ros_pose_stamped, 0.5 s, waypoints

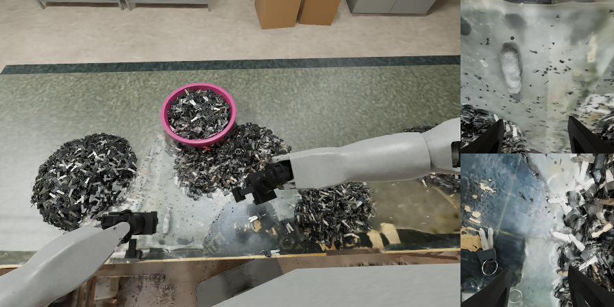R 380 -128 107, 10 28 -96, 99 3 11, 50. L 417 241 101, 22 -13 -97, 36 93 -5, 57. Base. Head -20 63. Camera 179 33 897, 43 -16 -89, -35 -94 0
right_pose: {position: {x: 0.3800, y: -0.1282, z: 0.1074}, orientation: {x: -0.683, y: -0.715, z: -0.136, w: 0.059}}
right_gripper: {position: 0.0502}
left_pose: {position: {x: 0.4167, y: 0.2408, z: 0.1014}, orientation: {x: 0.177, y: 0.976, z: -0.047, w: 0.119}}
left_gripper: {position: 0.0566}
base: {forward: 0.0000, left: 0.0000, turn_left: 0.000}
head: {pan: -0.355, tilt: 1.103}

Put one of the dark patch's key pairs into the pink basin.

right_pose: {position: {x: 0.3337, y: -0.1368, z: 0.0795}, orientation: {x: -0.678, y: -0.723, z: -0.116, w: 0.062}}
right_gripper: {position: 0.0511}
left_gripper: {position: 0.0574}
